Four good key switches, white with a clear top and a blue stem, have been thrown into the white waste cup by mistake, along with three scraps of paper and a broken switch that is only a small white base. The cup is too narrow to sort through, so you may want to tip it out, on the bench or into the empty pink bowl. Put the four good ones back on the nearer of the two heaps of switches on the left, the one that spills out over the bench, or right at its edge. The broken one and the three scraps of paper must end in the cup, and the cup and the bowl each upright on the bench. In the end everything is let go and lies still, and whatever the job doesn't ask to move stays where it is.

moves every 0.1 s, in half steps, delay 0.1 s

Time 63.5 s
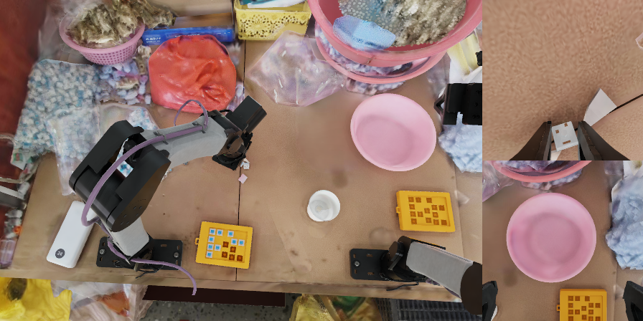C571 R600639325501589545600500498090 L492709326511598518545479587017

L493510493498500504506
L493488493
L493466493
L496442494487500509500
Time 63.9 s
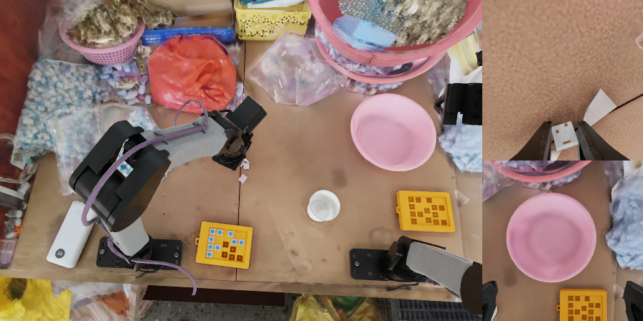C571 R600639325501589545600500498090 L492709326511598517545480587017

L497422494473500516500
L500416496469500517500
L486440481462500521500
L467478463464500521500
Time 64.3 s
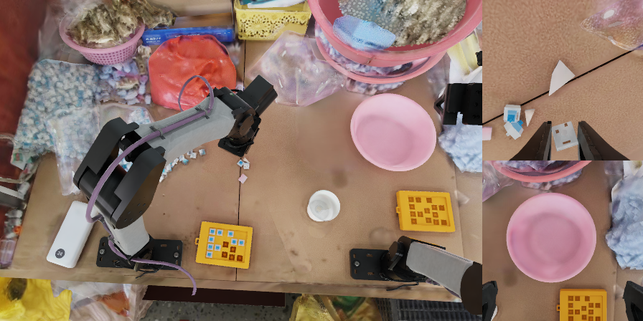C571 R600639325501589545600500498090 L497696330508599511546487588017

L465496461471500516500
L471500466481500512500
L482496479486502505500
L489496487490502503500
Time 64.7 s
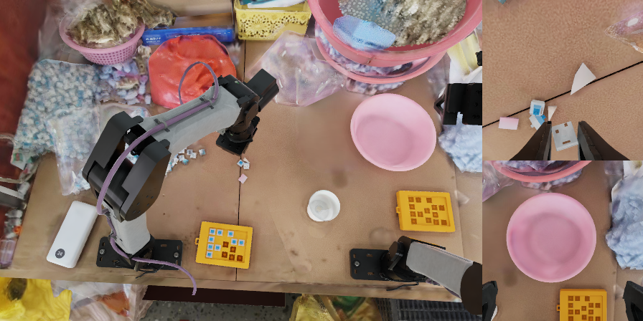C571 R600639325501589545600500498090 L493696326501600501546499589017

L493496491492502503500
L494496495
L496496494
L496494494
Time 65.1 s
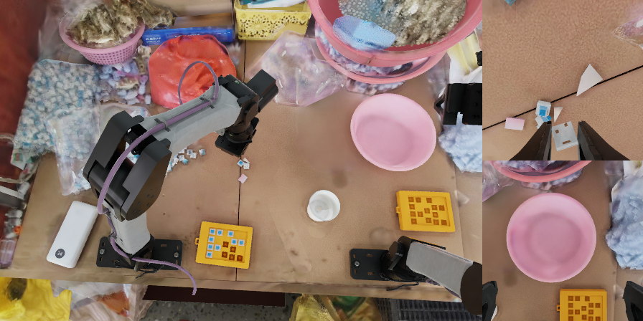C571 R600639325501589545600500498090 L493696325500600500546500589017

L496494496
L496494496
L496494496
L496494496
L496494496
L496494496
L496498496
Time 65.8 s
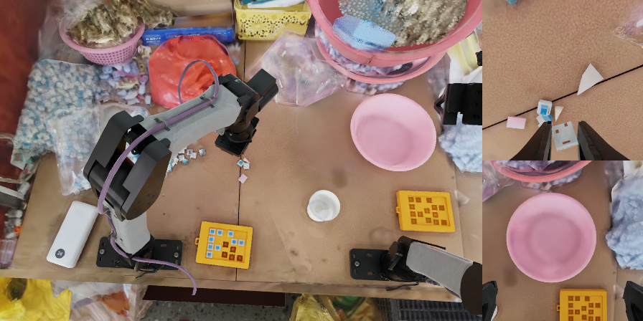C571 R600639325501589545600500498090 L493695325500600499546501589017

L498500496
hold
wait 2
L476500502500504500500
L450500506500510500500
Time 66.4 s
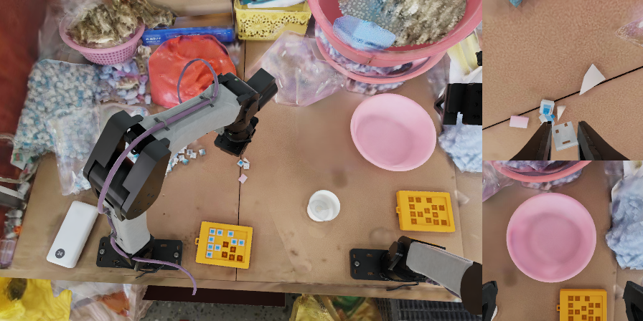C571 R600639325501589545600500498090 L492695325500600498547502588017

L405500512500520500500
L375494515502530498500
L357484522508540495500
L352482527509548493500
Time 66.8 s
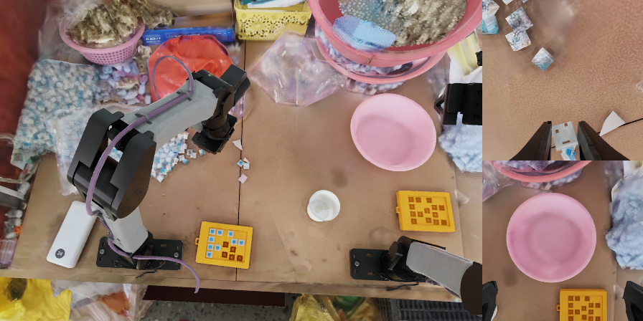C571 R600639325501589545600500498090 L473697327498600494552506585017

L350488527510554495500
L348492525508558495500
L354496525508562497500
L358498524508562497500
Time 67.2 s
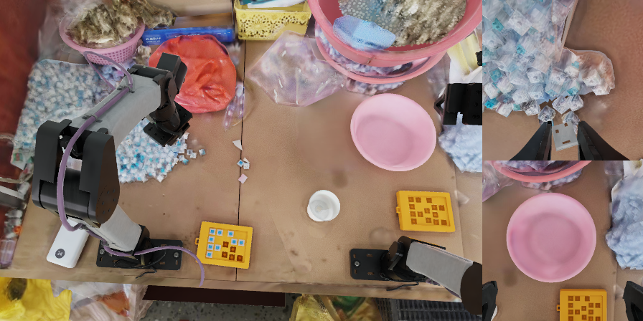C571 R600639325501589545600500498090 L446696331500600494567505574017

L387512520508556499500
L413524515508550499500
L451542512508538499500
L473556508504526502500
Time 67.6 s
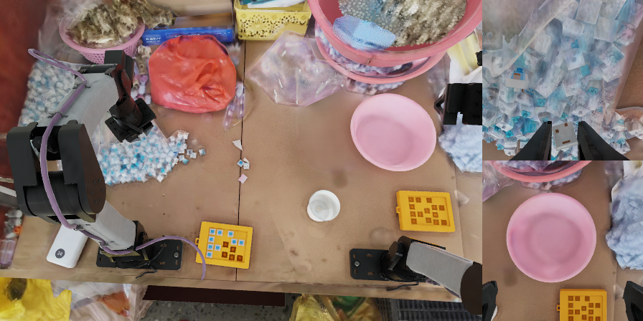C571 R600639325501589545600500498090 L429698333500600496580502560017

L489544507504516502500
L495524510506510501500
L497508512508506501500
L497506512508502501500
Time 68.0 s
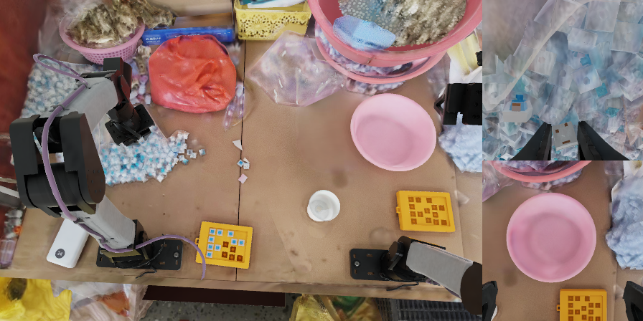C571 R600639325501589545600500498090 L428703333501600494584503554017

L497506512508502501500
L497506510508500501500
L497506508506500501500
L496506504
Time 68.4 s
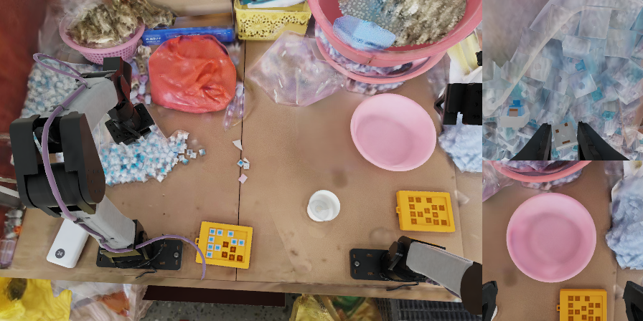C571 R600639325501589545600500498090 L428703334500600496584502554017

L498506502
L498506502
L498506502
L498506502
L498506502
L498504502
L498504502
L498504500
L498504498
L498504498502500502514
L498504498502500502512
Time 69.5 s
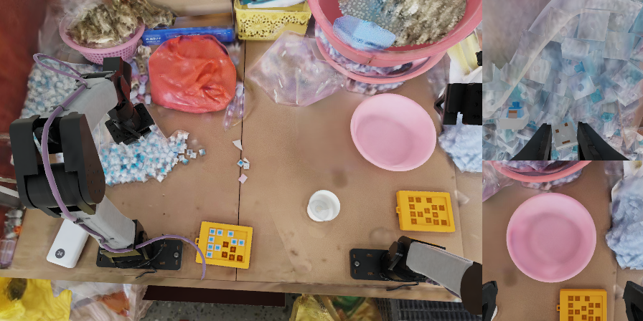C571 R600639325501589545600500498090 L428704334500600497584501554021

L498502500500500502507
L498496502
L498496502
L498496502
L498464502
L498430502
L526412498
